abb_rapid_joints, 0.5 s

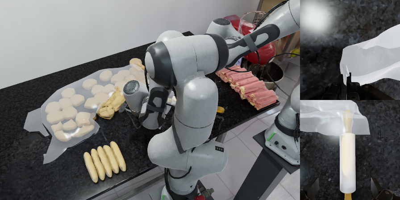R joints 26 -12 6 -149 6 146 -20, 401 -56 202, 13 12 -98, 71 -71 0, 88. L joints -38 2 28 -160 -61 163 19, 378 246 59, 13 -27 -95, 45 -84 30, 9. Camera -327 629 1057, 61 -34 -72, -49 -87 0
T_ROB_R: MoveAbsJ [25.7,-11.8,5.7,-148.6,6.5,146.3,-19.6], vmax, fine, tool0;
T_ROB_R: g_MoveTo 88.4;
T_ROB_L: MoveAbsJ [-38.0,1.7,28.0,-160.2,-60.7,162.9,19.4], vmax, fine, tool0;
T_ROB_L: g_MoveTo 9.2;

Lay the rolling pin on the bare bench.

T_ROB_L: MoveAbsJ [-38.6,0.7,28.3,-160.7,-60.6,163.3,19.0], vmax, fine, tool0;
T_ROB_L: g_MoveTo 0.0;
